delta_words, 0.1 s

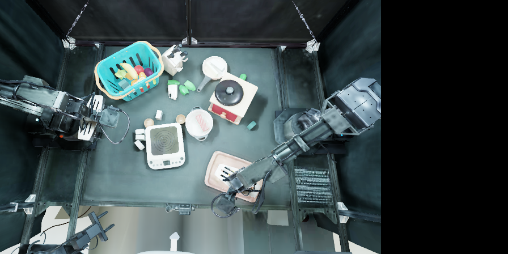R 151 810 25, -1 100 0, 86 1 -51, 46. L -305 725 209, 25 97 -5, 19 0 98, 63. Camera 876, -1 96 27, 100 1 0

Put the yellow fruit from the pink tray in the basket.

R left 26 up 27 away 24 tipnear 2 cw 3 tipleft 4 close 45 L right 0 tipaway 0
